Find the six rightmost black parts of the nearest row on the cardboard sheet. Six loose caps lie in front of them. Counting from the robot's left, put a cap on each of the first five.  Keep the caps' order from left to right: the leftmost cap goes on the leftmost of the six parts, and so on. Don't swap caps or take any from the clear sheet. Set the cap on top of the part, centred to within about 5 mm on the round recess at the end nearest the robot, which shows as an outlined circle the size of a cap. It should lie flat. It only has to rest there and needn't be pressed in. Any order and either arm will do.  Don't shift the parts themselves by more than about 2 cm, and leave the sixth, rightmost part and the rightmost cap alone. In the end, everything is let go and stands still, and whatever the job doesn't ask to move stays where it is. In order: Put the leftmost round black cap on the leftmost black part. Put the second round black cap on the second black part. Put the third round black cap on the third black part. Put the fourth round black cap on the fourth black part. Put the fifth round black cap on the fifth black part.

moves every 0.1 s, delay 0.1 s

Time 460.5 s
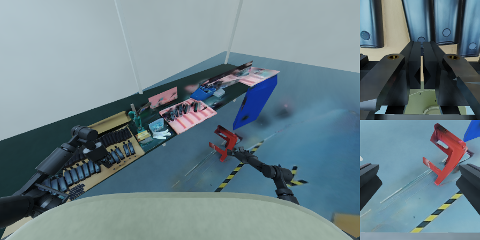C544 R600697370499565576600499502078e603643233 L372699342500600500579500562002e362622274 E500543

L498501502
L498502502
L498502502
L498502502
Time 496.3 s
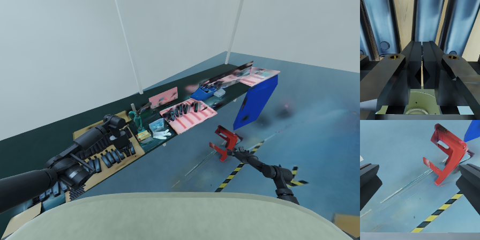C544 R600697370499565576600499502078e603643233 L398700366499600500578501562002e384609298 E500543

L500501500
L500502500
L500502500
L500500500
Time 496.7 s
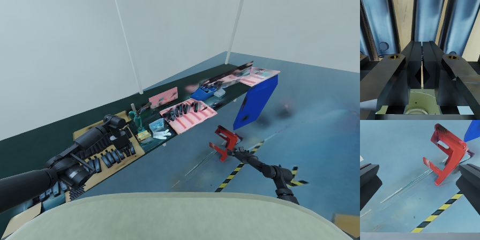C544 R600697370499565576600499502078e603643233 L398701366499600500578501562002e384609298 E500543

hold
hold
hold
L500501500500500500514
L500501500500500500507
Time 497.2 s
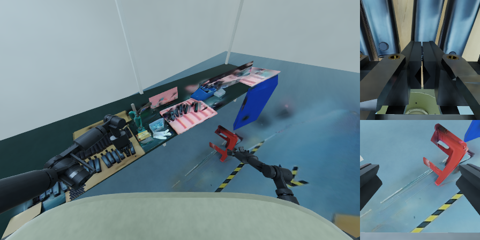C544 R600697370499565576600499502078e603643233 L399701366499600500579501562002e384609298 E500543

L500500500500500500505
L500500500 B500500500
L500500500
L501502499
